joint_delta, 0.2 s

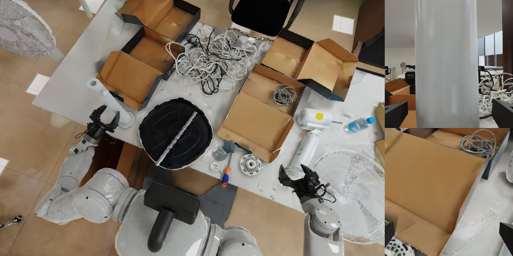R joints 13 30 -34 -113 59 13 24, 363 -413 221, 77 32 -56, 38 -92 0, 89. L joints -50 48 72 -73 -69 -45 -50, 324 494 196, 96 -20 19, -20 -98 -1, 80. Camera 100 -35 1120, 29 12 -95, 37 -93 0

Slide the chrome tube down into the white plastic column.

L589533446425539519523501
